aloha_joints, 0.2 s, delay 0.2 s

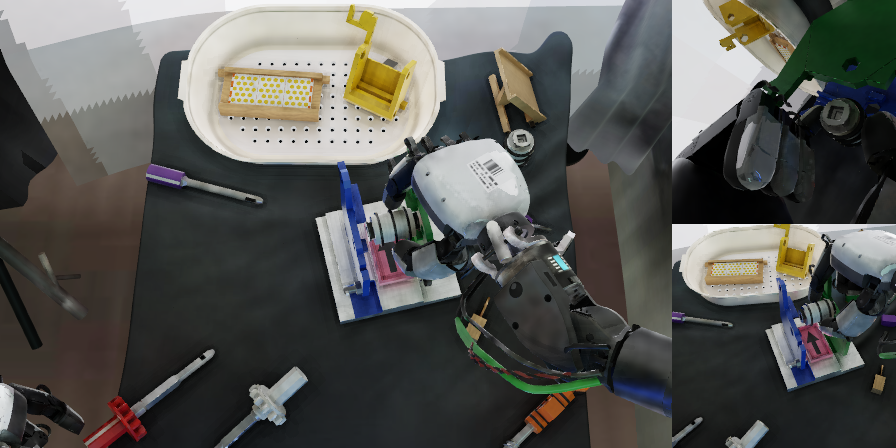R joints -31 -63 50 45 38 -94, 439 -9 112, 0 66 -75, -92 -29 -26, 32, tips 14 102 80, 16 45 85, 20 76 14, 36 76 4, 53 77 -6. L joints 101 -29 14 -65 -68 27, 203 289 58, 55 -67 -51, 57 74 -36, 39, tips 43 -102 62, 39 -38 65, 22 -65 6, 36 -66 -10, 51 -64 -22. Camera 148 15 843, 36 5 -93, 8 -100 -2
[1.755, -0.514, 0.238, -1.126, -1.179, 0.472, 0.41, 0.043, -0.102, 0.062, 0.039, -0.038, 0.065, 0.022, -0.065, 0.006, 0.036, -0.066, -0.010, 0.051, -0.064, -0.022, -0.540, -1.095, 0.867, 0.785, 0.657, -1.641, 0.34, 0.014, 0.102, 0.080, 0.016, 0.045, 0.085, 0.020, 0.076, 0.014, 0.036, 0.076, 0.004, 0.053, 0.077, -0.006]

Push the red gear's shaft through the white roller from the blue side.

[1.686, -0.613, 0.273, -1.178, -1.215, 0.550, 0.39, 0.043, -0.102, 0.062, 0.039, -0.039, 0.065, 0.022, -0.065, 0.006, 0.036, -0.066, -0.010, 0.051, -0.064, -0.022, -0.540, -1.095, 0.867, 0.785, 0.657, -1.641, 0.00, 0.014, 0.102, 0.080, 0.016, 0.045, 0.086, 0.020, 0.076, 0.014, 0.036, 0.076, 0.004, 0.053, 0.077, -0.006]
